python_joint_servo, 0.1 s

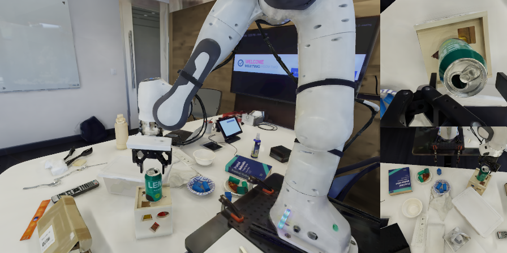R joints 8 14 21 -139 -13 152 81, 431 249 247, 2 0 -100, 67 74 2, 76. Camera -100 559 650, 69 -64 -34, -67 -74 4
arm.servo_j([0.135, 0.240, 0.366, -2.425, -0.223, 2.654, 1.407])
arm.gripper.move(0.076)

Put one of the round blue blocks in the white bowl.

arm.servo_j([0.088, 0.089, 0.414, -2.474, -0.088, 2.549, 1.215])
